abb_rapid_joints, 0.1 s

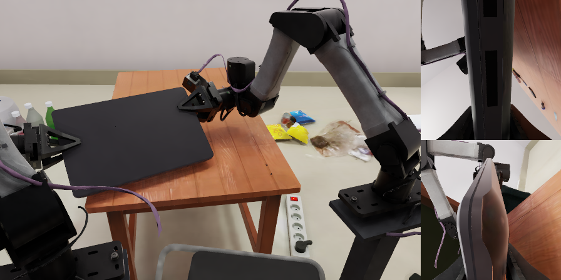R joints 25 138 67 68 -78 53, 349 32 98, -22 97 -1, 54 11 -84, 24. L joints 29 129 66 -88 67 -84, 275 285 85, 15 -97 -19, 51 24 -83, 26. Camera -354 182 465, 80 -26 -54, -30 -95 1
T_ROB_R: MoveAbsJ [24.6,138.1,66.7,67.6,-78.1,53.1], vmax, fine, tool0;
T_ROB_R: g_MoveTo 23.9;
T_ROB_L: MoveAbsJ [29.1,129.4,65.8,-87.9,67.3,-83.8], vmax, fine, tool0;
T_ROB_L: g_MoveTo 25.6;

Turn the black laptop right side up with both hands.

T_ROB_R: MoveAbsJ [24.9,140.1,69.6,65.2,-77.1,65.7], vmax, fine, tool0;
T_ROB_R: g_MoveTo 0.0;
T_ROB_L: MoveAbsJ [31.0,136.7,65.8,-92.1,70.0,-91.4], vmax, fine, tool0;
T_ROB_L: g_MoveTo 0.0;
